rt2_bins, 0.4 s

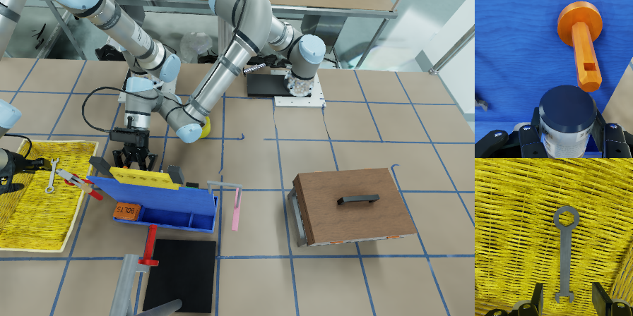R 509 -633 76, -31 -6 -95, 21 -98 -1, 51. L 565 -286 122, 81 -9 -58, -10 -99 2, 47. Camera 860 13 813, -48 5 -87, 1 100 5

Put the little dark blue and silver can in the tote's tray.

0 128 128 128 128 128 128 109 128 126 126 129 126 128 233
